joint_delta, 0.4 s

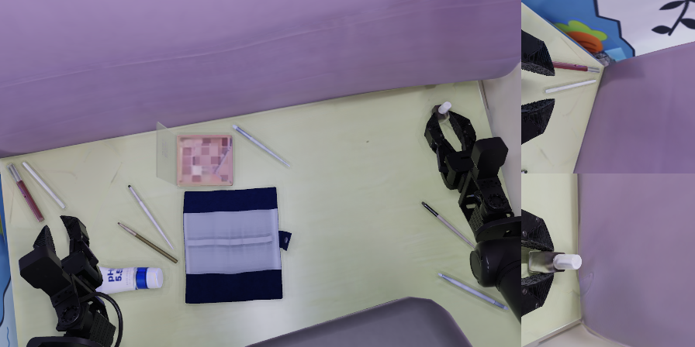R joints 8 -22 10 -55 -29 -21 2, 408 -408 25, 88 -9 -47, -10 -99 0, 26. L joints 27 35 -14 -101 45 0 35, 365 369 98, 77 27 -58, 33 -94 0, 29. Camera 177 30 1127, 18 -5 -98, -24 -97 0

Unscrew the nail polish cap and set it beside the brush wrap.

R564470514371526532455474 L501535470408523596518505
